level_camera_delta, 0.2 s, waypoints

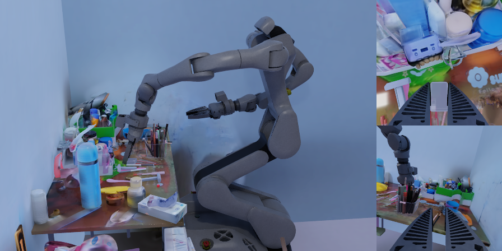R 8 695 2063, -97 13 -22, -24 -17 95, 29. L -292 818 1783, -31 95 3, 10 0 100, 41. Camera 838, 0 34 94, 100 0 0

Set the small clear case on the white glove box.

R500500500500500500501 L501499500500500500494
